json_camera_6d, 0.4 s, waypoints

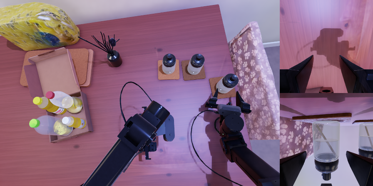R 373 -3 766, 21 -86 46, -98 -16 15, 79. L 31 148 666, 14 24 96, 3 97 -24, 50. Camera 851, -12 -25 -96
{"right": {"position": [0.373, -0.003, 0.766], "rotation": [0.057, 0.484, 0.873, -0.976, -0.159, 0.152], "gripper": 0.079}, "left": {"position": [0.031, 0.148, 0.666], "rotation": [0.990, -0.060, -0.130, 0.027, 0.969, -0.244], "gripper": 0.050}}

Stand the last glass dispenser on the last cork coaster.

{"right": {"position": [0.359, 0.035, 0.718], "rotation": [0.057, 0.486, 0.872, -0.978, -0.146, 0.146], "gripper": 0.079}, "left": {"position": [0.031, 0.148, 0.666], "rotation": [0.990, -0.059, -0.131, 0.026, 0.970, -0.243], "gripper": 0.049}}
